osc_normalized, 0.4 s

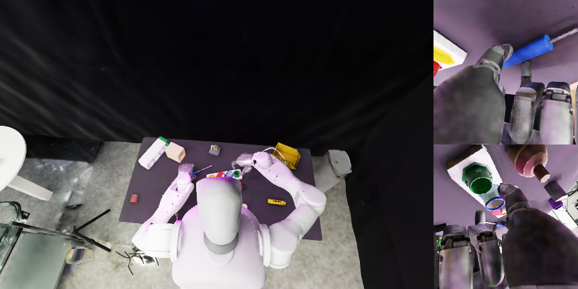R 455 -96 79, -16 22 -96, -78 -62 -1, 42, tips -48 -70 200, -46 -122 200, -25 -78 97, -4 -80 91, 14 -84 82. L 456 187 12, 14 -15 -98, 91 42 6, 25, tips -42 85 192, -42 120 193, -22 83 95, -3 85 90, 15 90 78. Camera -93 -1 1357, 50 3 -87, 4 -100 -1

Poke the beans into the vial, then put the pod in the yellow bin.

[0.000, 0.000, 0.000, 0.000, 0.000, 0.000, 0.06, 0.000, 0.000, 0.000, 0.000, 0.000, 0.000, 0.000, 0.000, 0.000, 0.000, 0.000, 0.000, 0.000, 0.000, 0.000, 0.002, 0.004, -0.008, 0.003, -0.003, 0.006, 0.46, 0.000, 0.000, 0.000, 0.000, 0.000, 0.000, 0.000, 0.000, 0.000, 0.000, 0.000, 0.000, 0.000, 0.000, 0.000]
